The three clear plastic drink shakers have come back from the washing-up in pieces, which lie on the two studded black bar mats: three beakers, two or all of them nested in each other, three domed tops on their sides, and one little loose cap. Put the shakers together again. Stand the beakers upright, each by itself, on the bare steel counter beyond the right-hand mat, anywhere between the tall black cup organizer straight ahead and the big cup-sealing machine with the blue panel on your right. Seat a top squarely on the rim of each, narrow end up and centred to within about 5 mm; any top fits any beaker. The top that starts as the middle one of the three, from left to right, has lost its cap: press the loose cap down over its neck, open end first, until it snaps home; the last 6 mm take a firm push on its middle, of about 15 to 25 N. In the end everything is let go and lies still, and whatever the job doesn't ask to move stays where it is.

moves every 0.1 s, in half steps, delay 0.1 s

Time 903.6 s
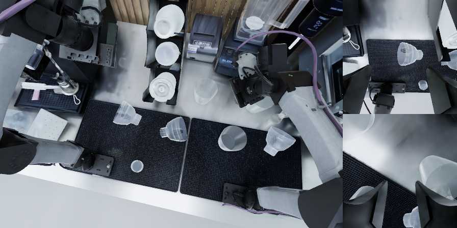C572 R561652316488591541590493543045 L448612328510589544598499479087

R429466458508490497500
R429472454508488499507
R430478450508488499507
R432482451510488498505
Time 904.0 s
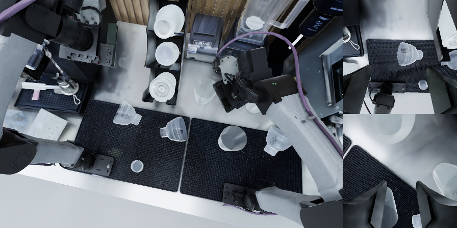C572 R547649312483589542585491552049 L448612328510589544598499479087

R433480453513486502505
R431476458517486503500
R428474462519484507500
R453476478517492505500
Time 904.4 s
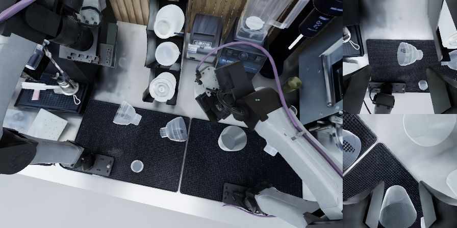C572 R534648304478588542578490562056 L448612328510589544598499479087

R454476480519490507500
R447474477520488509500
R429474466523482512500
R447472477520488511500
